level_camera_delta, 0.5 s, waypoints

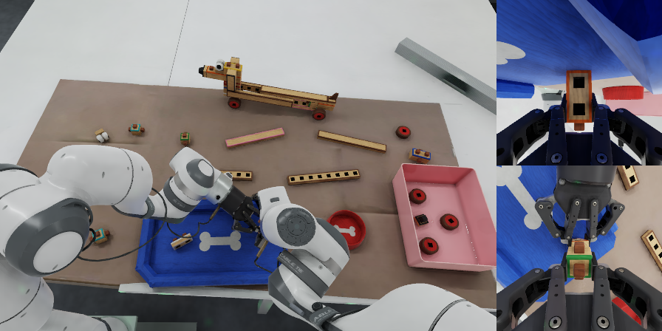R 70 858 314, -9 93 35, 52 -25 81, 32. L 71 930 332, 75 49 -44, 51 -1 86, 32. Camera 975, 2 86 51, 100 -2 0

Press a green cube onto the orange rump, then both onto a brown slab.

R505511502503500500469 L499502497500501501468
